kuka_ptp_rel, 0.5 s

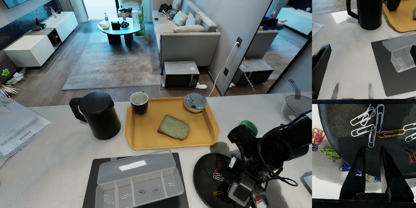R joints 17 119 -55 10 -6 -123, 303 -252 41, 0 -4 -100, 65 76 -3, 16. L joints 0 1 0 -4 -4 7, 148 322 285, 96 -8 -26, -10 -99 -8, 101. Camera 170 37 573, 68 -1 -74, 0 -100 0

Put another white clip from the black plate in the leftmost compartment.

R: PTP_REL {A1 -0.45, A2 2.07, A3 1.06, A4 -3.14, A5 0.26, A6 0.09}
R: GRIP(15.6)
